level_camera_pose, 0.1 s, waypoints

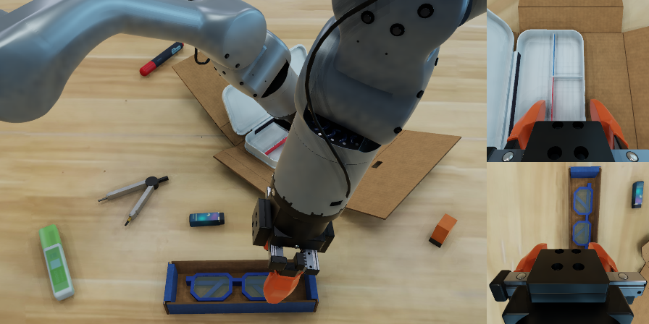R 25 409 237, -21 98 0, 0 0 100, 55. L 109 497 557, 41 81 41, 71 0 -70, 52. Camera 521, -1 72 69, 100 1 0
R506602309479598500500500600055 L527624389541581541571500430052

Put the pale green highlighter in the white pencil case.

R506602309479598499500500600056 L527622389541581542571500430052
